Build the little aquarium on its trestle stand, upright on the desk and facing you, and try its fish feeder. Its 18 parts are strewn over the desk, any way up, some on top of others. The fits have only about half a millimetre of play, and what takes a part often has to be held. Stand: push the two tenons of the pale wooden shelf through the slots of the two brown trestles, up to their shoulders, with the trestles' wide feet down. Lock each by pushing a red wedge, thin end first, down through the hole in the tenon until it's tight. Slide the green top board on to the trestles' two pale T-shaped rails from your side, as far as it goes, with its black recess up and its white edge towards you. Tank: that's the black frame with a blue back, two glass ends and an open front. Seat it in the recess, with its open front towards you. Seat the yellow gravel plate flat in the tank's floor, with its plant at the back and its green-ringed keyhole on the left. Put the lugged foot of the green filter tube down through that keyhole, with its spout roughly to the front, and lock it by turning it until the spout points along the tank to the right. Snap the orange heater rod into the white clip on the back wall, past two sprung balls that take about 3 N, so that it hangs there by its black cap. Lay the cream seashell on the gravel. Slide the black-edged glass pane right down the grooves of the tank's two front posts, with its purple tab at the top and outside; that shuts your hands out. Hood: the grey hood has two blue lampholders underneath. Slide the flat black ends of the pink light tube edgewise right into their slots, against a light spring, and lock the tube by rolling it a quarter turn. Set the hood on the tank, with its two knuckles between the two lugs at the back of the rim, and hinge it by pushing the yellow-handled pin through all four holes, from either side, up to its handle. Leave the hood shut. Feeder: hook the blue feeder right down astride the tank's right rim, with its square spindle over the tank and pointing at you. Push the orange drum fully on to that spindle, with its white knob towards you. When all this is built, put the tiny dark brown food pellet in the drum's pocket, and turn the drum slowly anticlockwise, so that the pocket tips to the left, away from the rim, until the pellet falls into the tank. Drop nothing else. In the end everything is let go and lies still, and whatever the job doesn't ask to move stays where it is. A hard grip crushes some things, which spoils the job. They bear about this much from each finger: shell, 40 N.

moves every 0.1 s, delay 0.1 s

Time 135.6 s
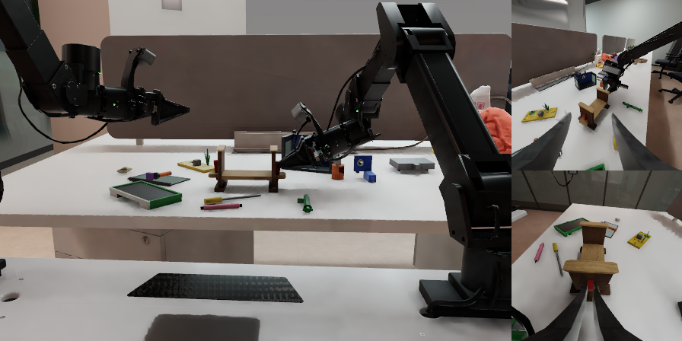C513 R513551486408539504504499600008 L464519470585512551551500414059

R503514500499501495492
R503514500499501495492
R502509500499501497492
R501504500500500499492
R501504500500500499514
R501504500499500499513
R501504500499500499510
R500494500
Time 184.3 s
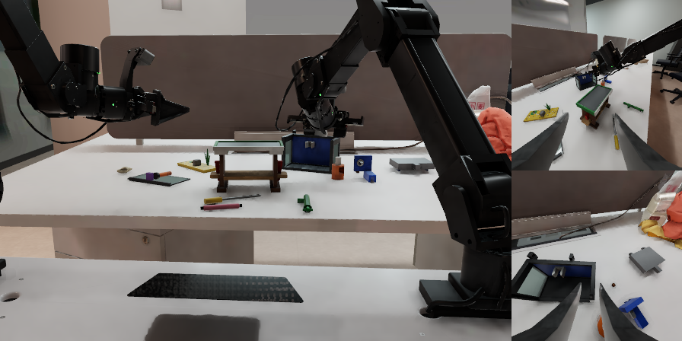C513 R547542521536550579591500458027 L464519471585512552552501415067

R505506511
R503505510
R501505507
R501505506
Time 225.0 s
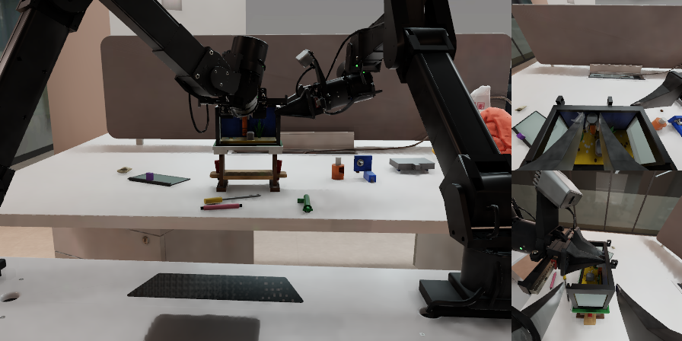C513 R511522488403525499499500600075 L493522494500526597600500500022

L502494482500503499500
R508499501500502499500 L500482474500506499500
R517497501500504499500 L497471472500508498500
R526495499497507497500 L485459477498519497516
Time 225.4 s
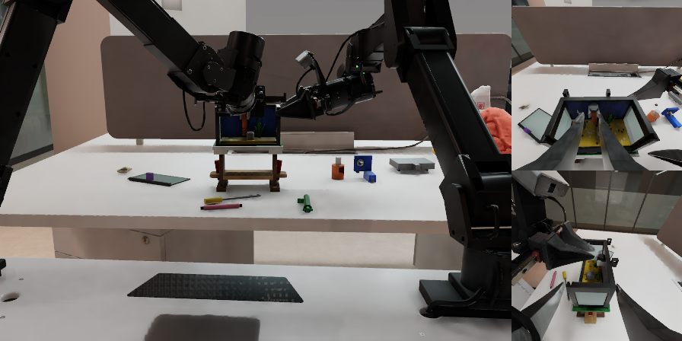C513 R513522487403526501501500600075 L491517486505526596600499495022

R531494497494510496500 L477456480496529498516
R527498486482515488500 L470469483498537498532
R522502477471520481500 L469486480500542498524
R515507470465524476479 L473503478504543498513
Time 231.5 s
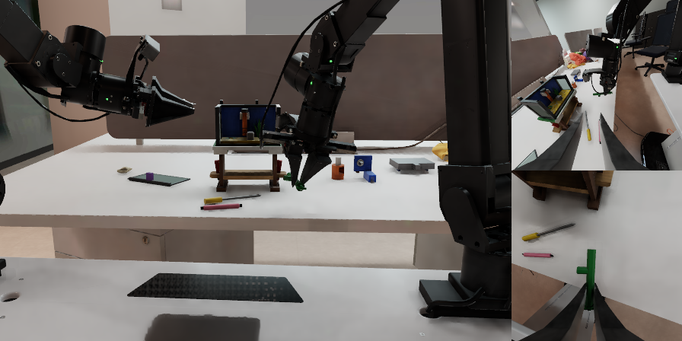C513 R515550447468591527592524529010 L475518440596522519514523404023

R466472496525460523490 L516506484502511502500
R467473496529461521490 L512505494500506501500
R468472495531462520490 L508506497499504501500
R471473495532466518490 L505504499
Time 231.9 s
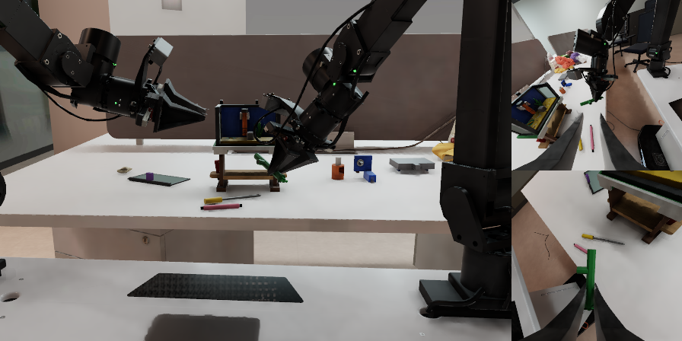C513 R506544444436572527564531570010 L479519437597523511505525403023

R474475496531469517490 L504503499
R478478497529474515490 L503502499
R480480497526477513490 L502502499
R483483496523480511490 L501503500
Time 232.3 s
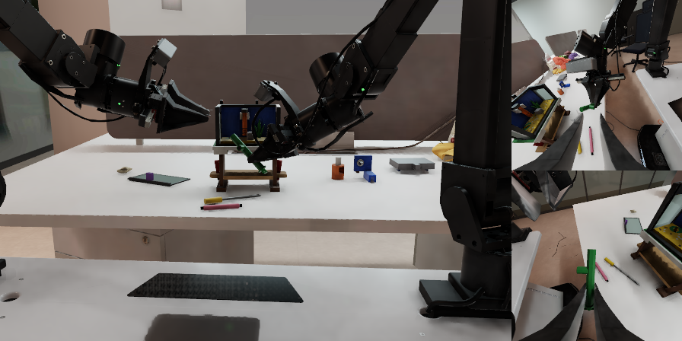C513 R497537441414547519526509596010 L480519436597523509503526403023

R485484496521482510490 L500503500
R487487496519485509490 L500503500
R489488497517487509490 L500503500
R490488497516488508490 L500503500
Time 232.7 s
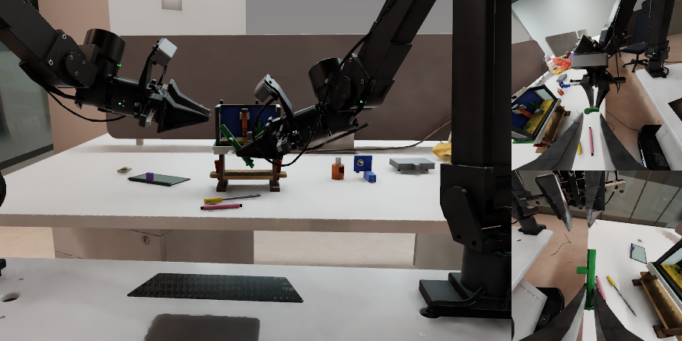C513 R493534440407535512509491599010 L480519436597523509503526403023

R490488497516487508490 L500502500
R493490498511492505490
R496492500506496503490
R498493501503499502490
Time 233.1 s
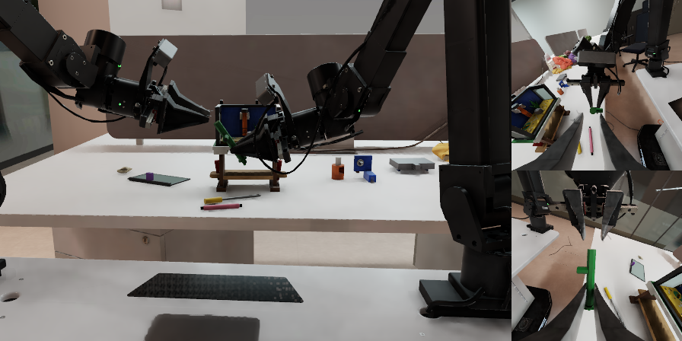C513 R491533439404527505499477597010 L480519437597524509503525403023

R498494501
R498495500
R499496500
R499496500
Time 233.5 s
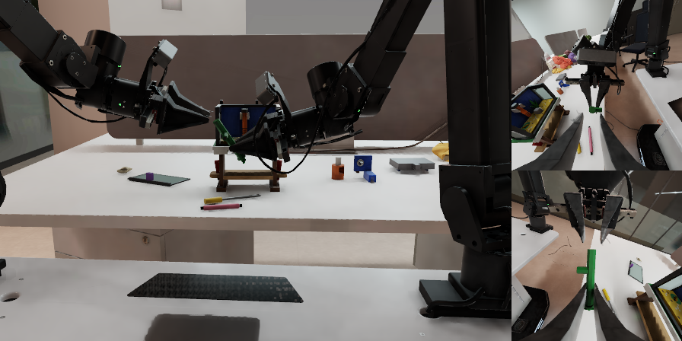C513 R491532439404526505499475597010 L480520437597524509503525403023

R499497500
R499498501
R500498501
hold
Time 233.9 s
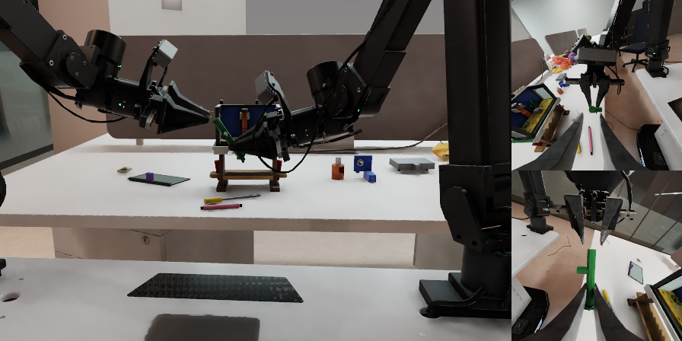C513 R490532439403525505499475597010 L480520437597524509503525403023

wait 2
L503502501500501499500
L505504501500502499500
L507502501
L508499500
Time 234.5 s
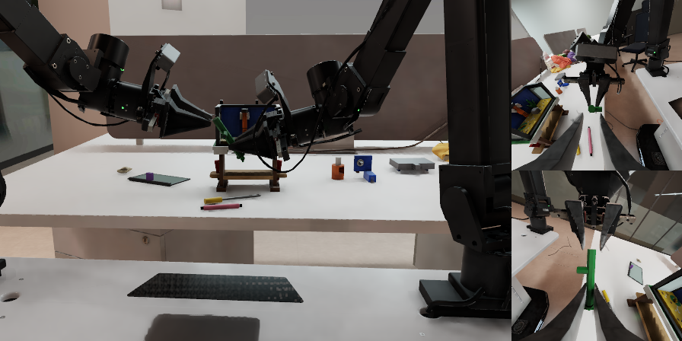C513 R490531439403525505499475597010 L482522437597524508502524403023

L508498501
L508499502
L506499502
L504498502
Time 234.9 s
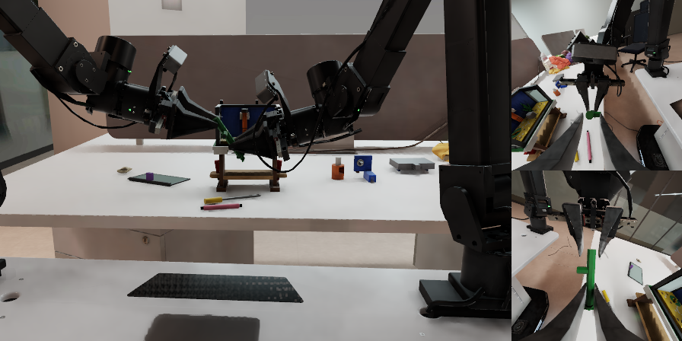C513 R490531439403525505499475597010 L485522437597524507501524403023

L503498502
L502498501500500499476
L501498501500500499476
L500498500500500499489
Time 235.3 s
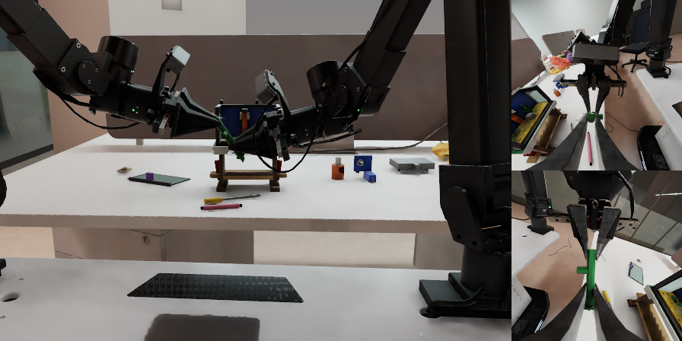C513 R490531439403525505498475597010 L485522437597524507501525403010

L500498500500500499490
L500498500501500499490
hold
hold
hold
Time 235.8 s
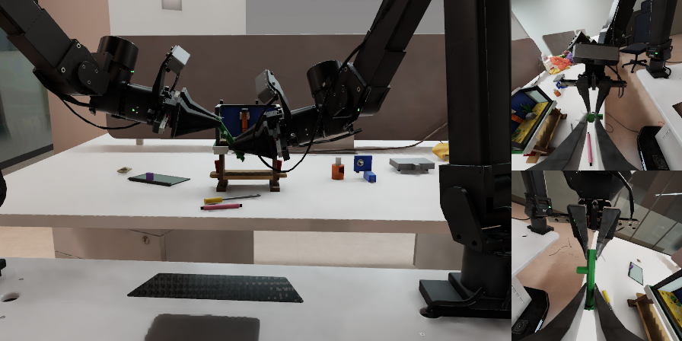C513 R490531439403525505498475597010 L485522437597523508502525403010

hold
hold
R500500500500500499514
R500500500500500499513
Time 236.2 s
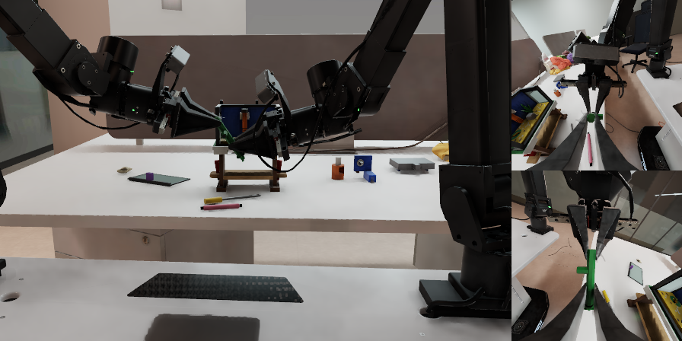C513 R490531439403525505498475597011 L485522437597523508502525403010

R500501500500500499510
hold
hold
hold
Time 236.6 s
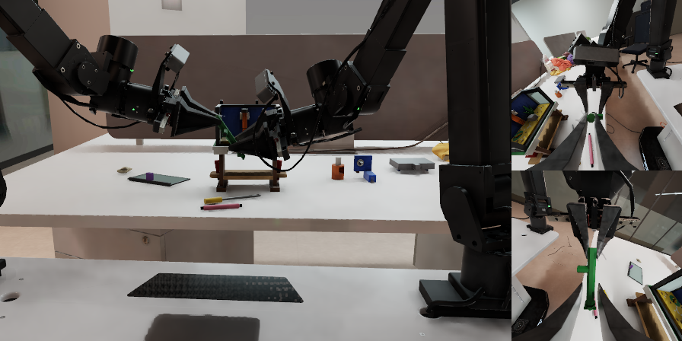C513 R490531439404526505498475597022 L485521437597522508502526403010

R507499500499500500500
R514497499
R517496498
R517496496
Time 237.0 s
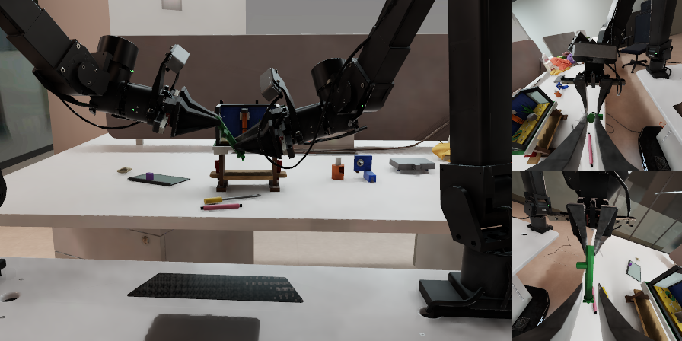C513 R494530440404526506499475597022 L485521437597523508502525403010

R518498500497504500500 L500499509497497503490
R519498505496509499500 L501497519495494504490
R522500520491519498527 L501495530493490507490
R524501533488526498527 L500496535491488508490
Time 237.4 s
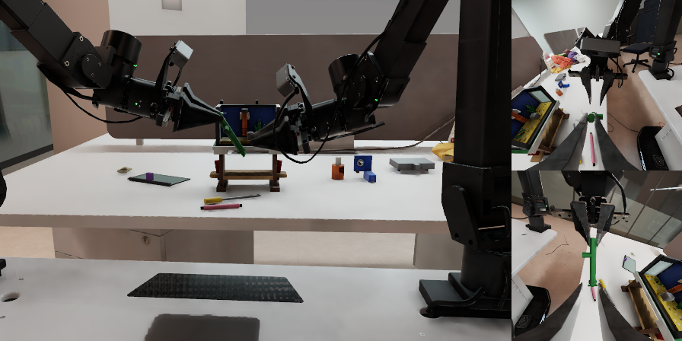C513 R500529441405528513507478597027 L486520441596526510504522403010

R524502542485531500527 L500494543489485510490
R522502544485532502514 L500494548488484512490
R519503539487528504507 L500494552487483513490
R516503534489524505500 L499495553487482514490
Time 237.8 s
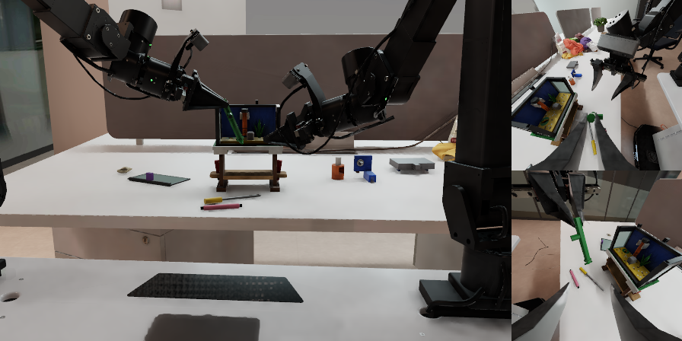C513 R509530457417533544545495589059 L487515460588541523520511403010

R511501525493517505500 L498497551487483514490
R508499518496512504500 L497497548488484514490
R505500513497509504500 L497499543489486513490
R505500512497508503500 L497501539491487512490
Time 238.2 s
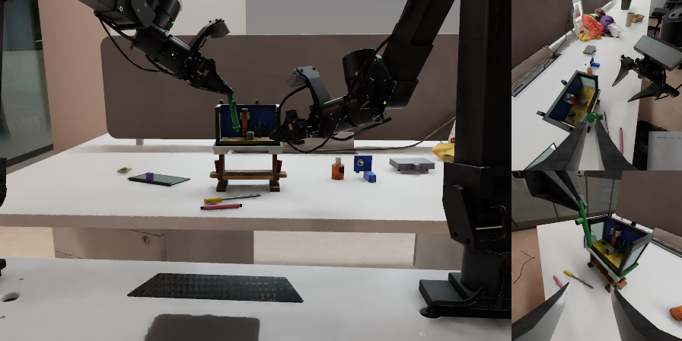C513 R512531463423533555559503581059 L488512477577556531535504406010

R503499508498505502500 L497503532492489510490
R501499505 L497504528493490509490
R500500502 L497506521495492507490
L497509516496494506490
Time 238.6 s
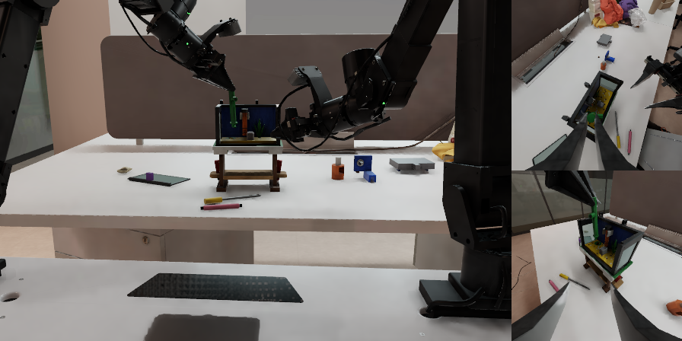C513 R513531465426533558563506577059 L488512490565568535547501412010

L497510509497496504490
L497509504499498502490
L498507502
L499505503
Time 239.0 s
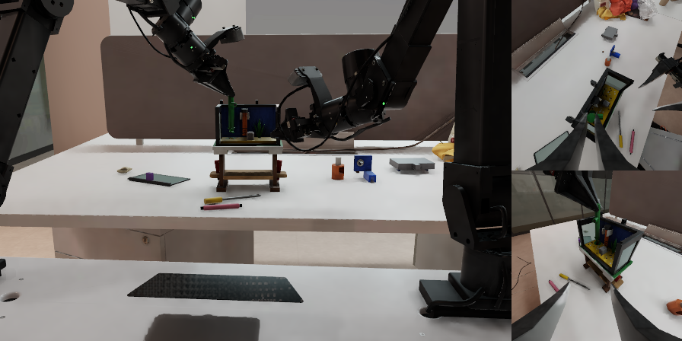C513 R513531466426533558563506577059 L487516491562571534548499413010

L499501504
L499501503
L499501502
L499499502
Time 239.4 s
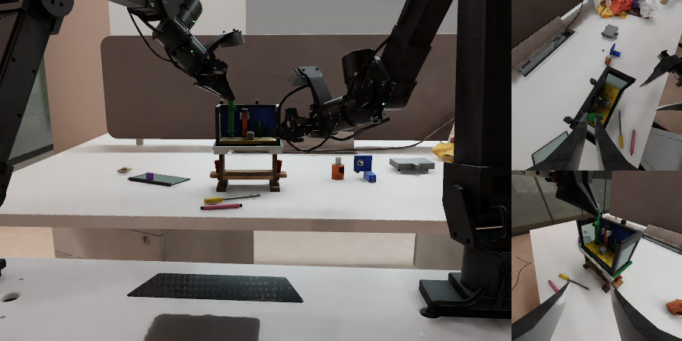C513 R513531466426533558564506577059 L487517491562571534548500413010

L499498503
L499498503
L499498502
L499499501
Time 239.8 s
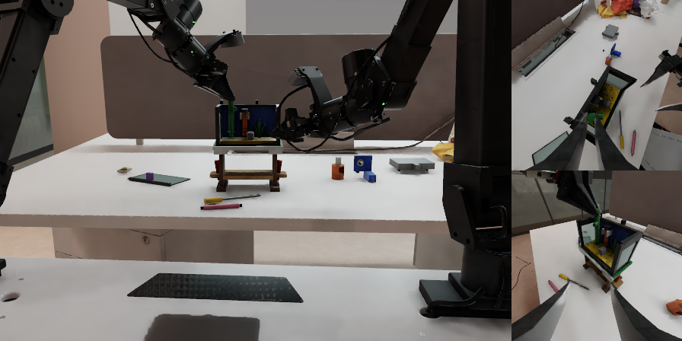C513 R513531466426533558564506577059 L487517492562571535549500413010

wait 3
L499500501
L499501501500499500490
hold
L499501501
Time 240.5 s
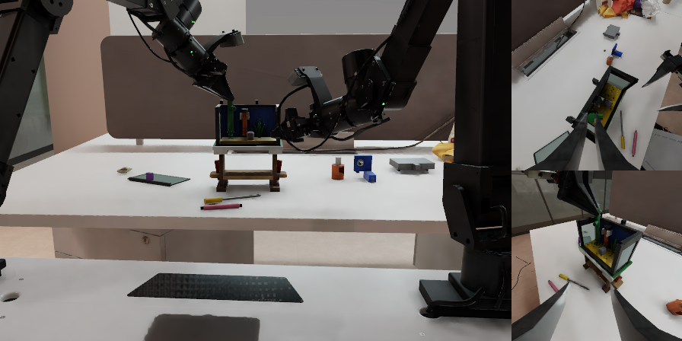C513 R513531466426533558564506577059 L487517492561570536550501413010

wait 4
L501501500
hold
L500503500
L500505500
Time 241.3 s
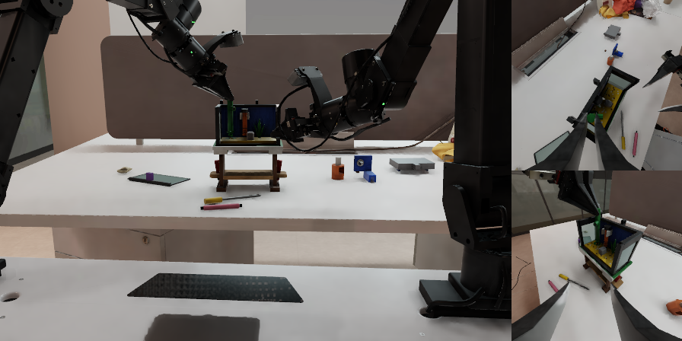C513 R513531466426533558564506577059 L487517493561570536550501413010

L500505500
L501504500
L500505500
L500506500
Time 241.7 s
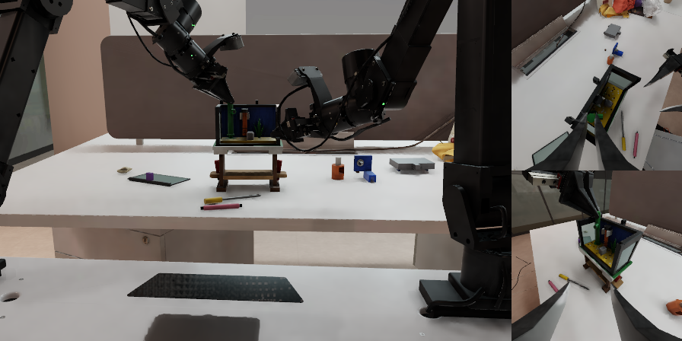C513 R513531466426533558564506577059 L487519492562570536550501413010

L500506500
L500505500
L500505500
L500506500
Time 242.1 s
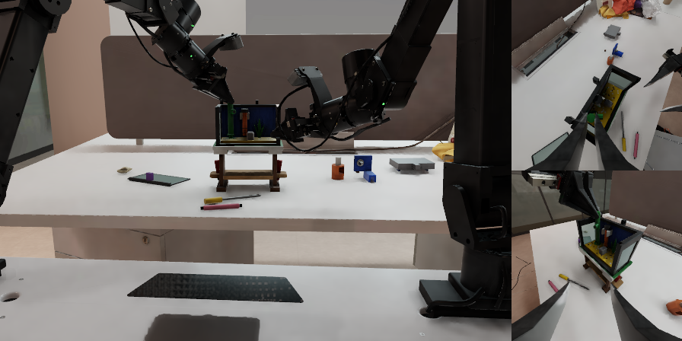C513 R513531466426533558564506577059 L487519493562569536550501413010

L499505501
L499505501
L499505500
L500505500
L499504500
L499504501
L499504500
L499504500
L499503500
L499503500
L499503500
L499503500
L499503500
L499503500
L499503500
L499503500
L499503500
L500498501
L500493501500499500490
L500492501
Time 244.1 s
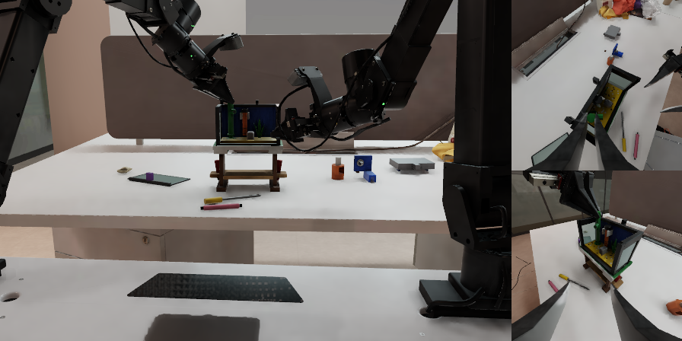C513 R513531466426533558564506577059 L487519493562570536550500413010

L500485500
L500486500
L501486499
L501487500
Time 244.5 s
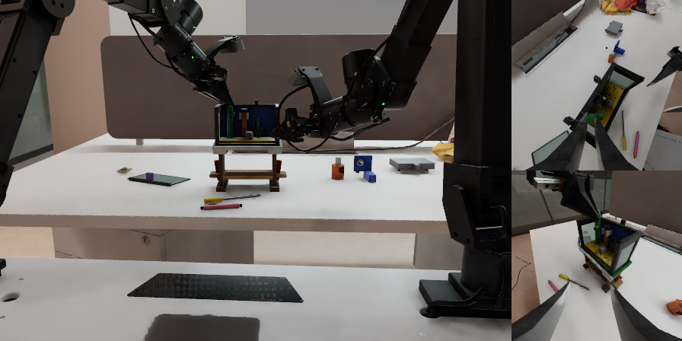C513 R513531466426533558564506577059 L487520493560572536551501414010

L501486500
L501486499
L501487499
L502488499
L502489500
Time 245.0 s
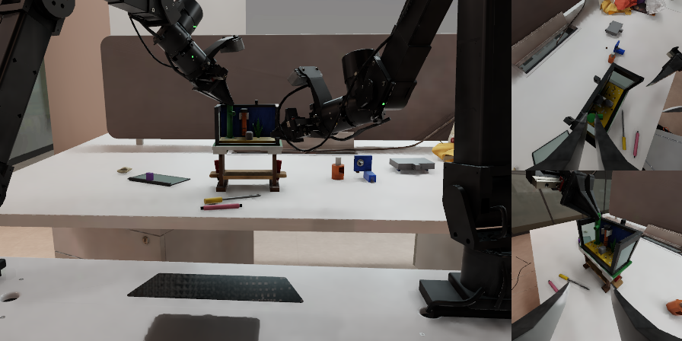C513 R513531466426533558564506577059 L487519493560571536551501414010

L501491500
L501496499
L502498499
L502499499
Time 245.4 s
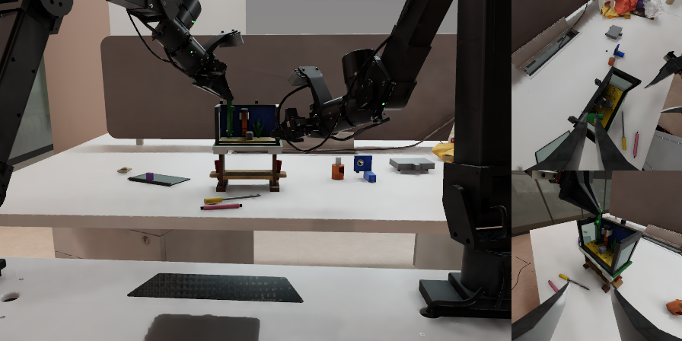C513 R513531466426533558564506577059 L487517493561570537551501414010

hold
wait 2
L500501500
L499502500501501500490
L499503500
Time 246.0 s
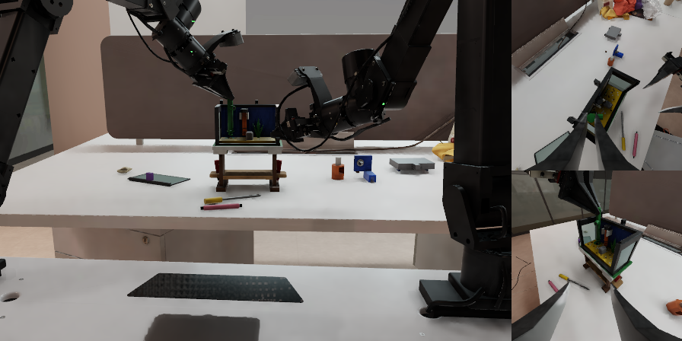C513 R513531466426533558564506577059 L487517493562570537550501414010

L500503500
L500502500
hold
hold
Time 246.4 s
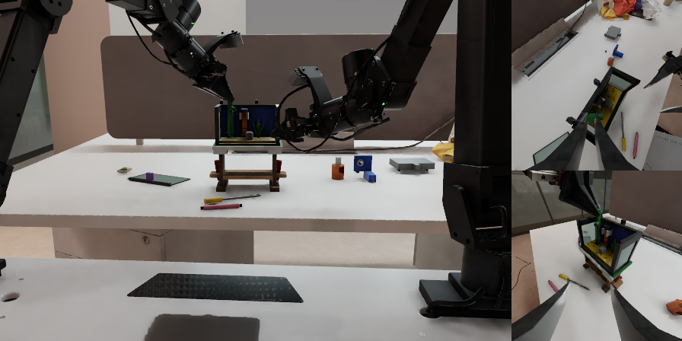C513 R513531466426533558564506577059 L487517493562570536550501414010

hold
L499501500
L499501500
L499503500
L499504500
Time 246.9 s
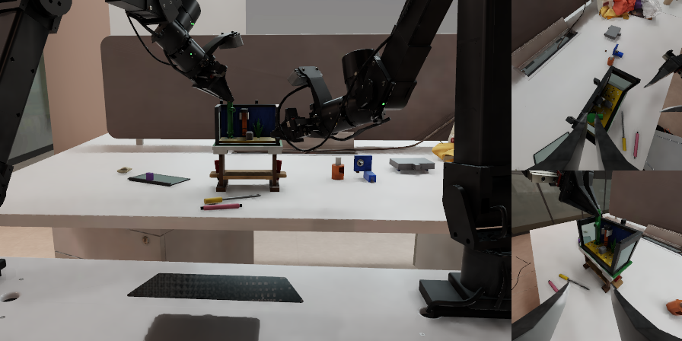C513 R513531466426533558564506577059 L487518493562570537550501413010

L499504500
L500503501
L500505501
L500507501
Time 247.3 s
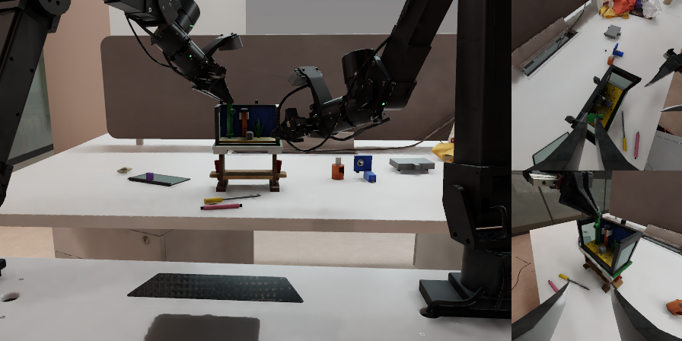C513 R513531466426533558564506577059 L487518493562569537550501413010

L500507501
L500506501
L499506502
L499507502
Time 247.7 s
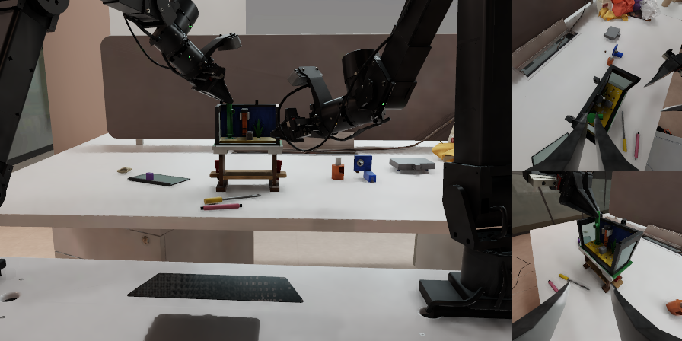C513 R513531466426533558564506577059 L486518493563568537549501413010

L498507502
L499506502
L498506502
L498506502
L499505502
L499505501
L498505501
L498505501
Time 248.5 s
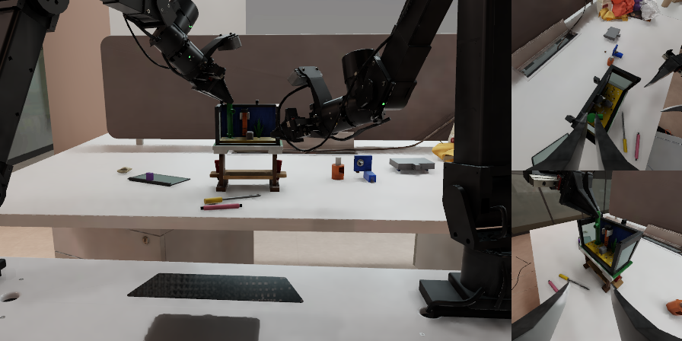C513 R513531466426533558564506577059 L487518493563568537549501413010

L499504501
L498504501
L498505501
L498505500
L498504500
L498504500
L498505500
L499499501
L499493502500500500491
L499492501500501501491
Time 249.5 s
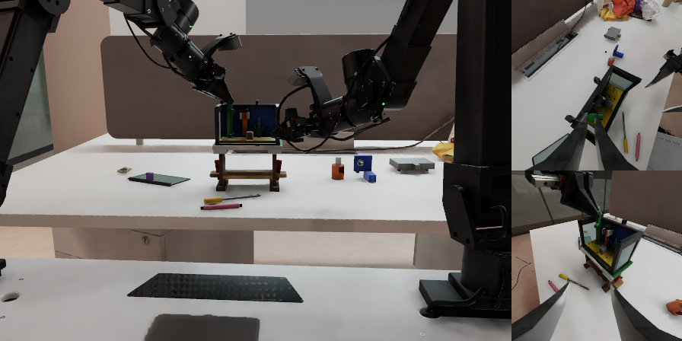C513 R513531466426533558564506577059 L487518494563569537550501413010

L500491500
L500491499
L500491499
L500492499
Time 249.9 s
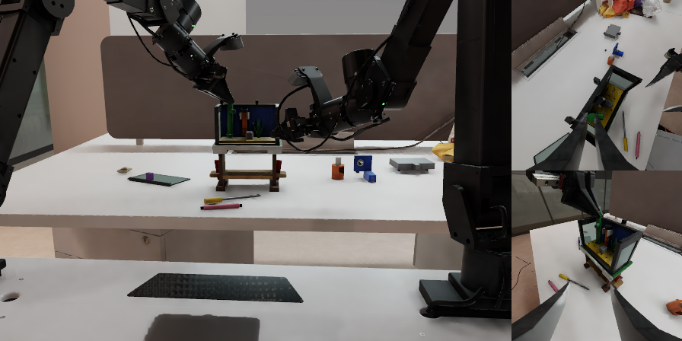C513 R513531466426533558564506577059 L487519494562570536549502413010

L500491499
L500491499
L500492499
L501492499
L501493499
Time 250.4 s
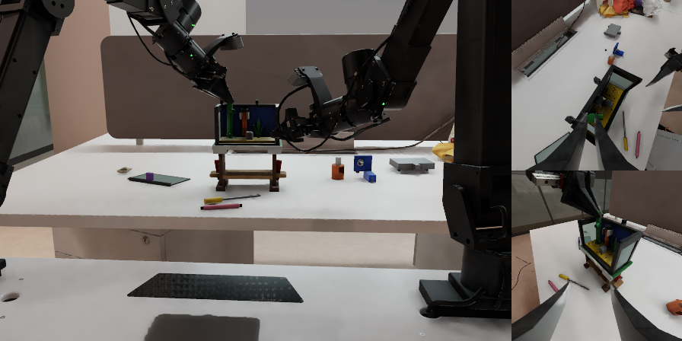C513 R513531466426533558564506577059 L487518494561570536549502413010

L501494499
L502494498
L502495498
L502496498
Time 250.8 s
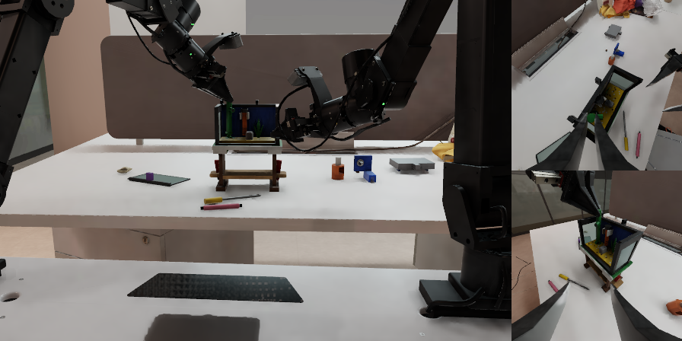C513 R513531466426533558564506577059 L486517494561570537549502413010

L502498499
L502499499
hold
hold
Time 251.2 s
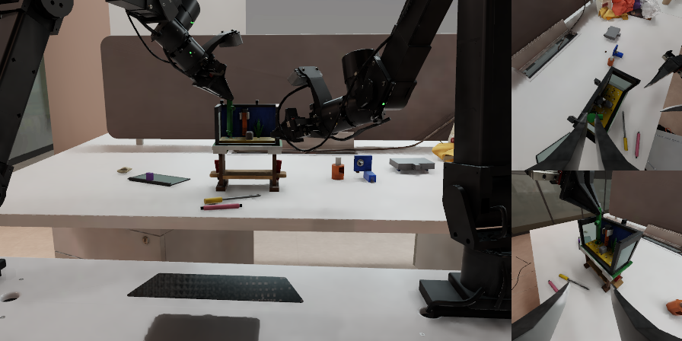C513 R513531466426533558564506577059 L487517494562569536549502413010

hold
L500501500499500499490
L500503500
L500504501
L500506501
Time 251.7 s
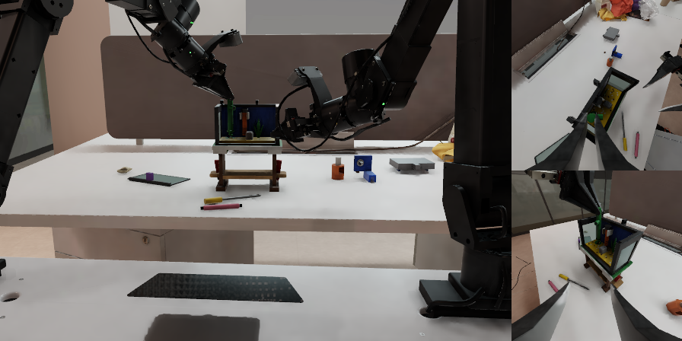C513 R513531466426533558564506577059 L487517493563569536548501412010

L500507501
L500508500
L500507501
L500507501
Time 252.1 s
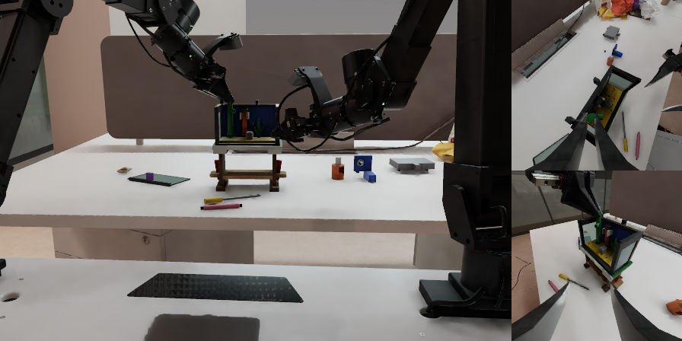C513 R513531466426533558564506577059 L487518493563569535548501412010

L499506501
L499506501
L499506501
L499506502
